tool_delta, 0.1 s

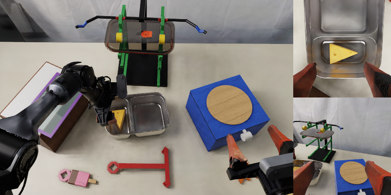R 232 521 207, -19 17 97, 98 -3 20, 89. L -111 749 391, 27 96 6, 13 3 -99, 79. Camera 849, 0 86 50, 100 0 0

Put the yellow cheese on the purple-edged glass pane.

R500500500500500500501 L499507509496499500501
